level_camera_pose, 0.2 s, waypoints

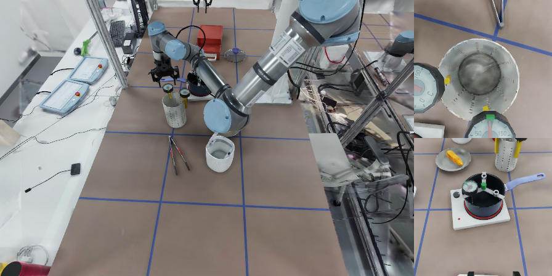R -33 648 1436, -4 84 -54, -100 -1 6, 45. L -217 785 904, 0 100 0, -97 0 -22, 76. Camera 1017, 0 82 57, 100 0 0
R492662609496584446400499506045 L446696476500600500403500478076

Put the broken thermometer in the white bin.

R492662609496585447400499505045 L453686483499600501400499500076
